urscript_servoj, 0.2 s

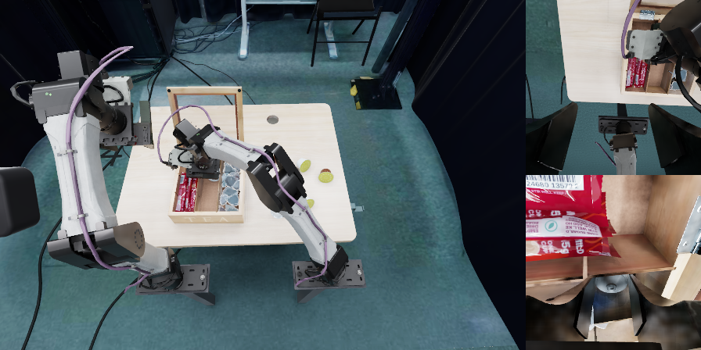R joints 49 133 112 -52 -1 -42, 346 129 44, 18 23 -96, 98 -1 18, 41. L joints 12 85 111 -88 4 9, 269 279 316, 47 2 -88, 3 -100 0, 87. Camera -143 -31 866, 50 -1 -87, -3 -100 0
servoj([0.8468, 2.3265, 1.9568, -0.9022, -0.0169, -0.7342]) # right
rq_move(135) # right
servoj([0.2068, 1.4857, 1.9303, -1.5367, 0.0769, 0.1559]) # left
rq_move(0) # left

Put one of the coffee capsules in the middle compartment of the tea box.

servoj([0.8284, 2.3154, 1.9142, -0.8324, -0.0079, -0.7455]) # right
rq_move(155) # right
